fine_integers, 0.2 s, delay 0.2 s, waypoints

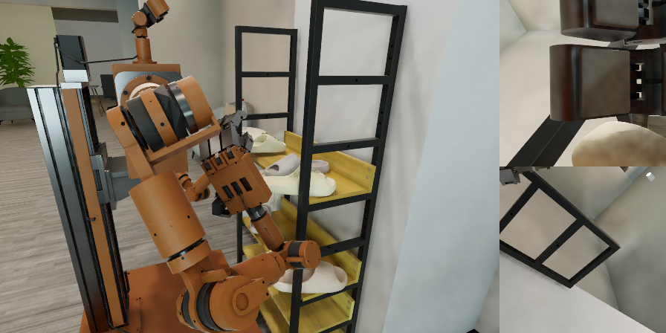R 209 -181 971, 57 82 -8, -32 13 -94, 96, tips -132 -38 142, -201 -146 123, -179 -177 120, -152 -202 108. L 369 215 886, 35 94 1, -6 1 100, 0, tips -138 71 116, -139 109 117, -64 80 87, -42 104 76. Camera -31 -916 1230, 35 87 -34, 93 -37 0
20948,-18141,97121,-14732,7622,-2036,9550,-13201,-3795,14240,-20143,-14587,12310,-17892,-17713,12003,-15162,-20215,10791,36861,21532,88649,2898,20044,19989,0,-13817,7082,11617,-13866,10888,11717,-6381,8009,8711,-4229,10398,7635

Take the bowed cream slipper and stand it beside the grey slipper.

20948,-18140,97121,-14699,7574,-2009,9468,-13219,-3791,14238,-20131,-14579,12316,-17888,-17710,12004,-15061,-20138,10850,35767,19317,91382,4568,18720,18093,0,-13863,7073,11611,-13889,10910,11720,-6455,8088,8749,-4278,10458,7675
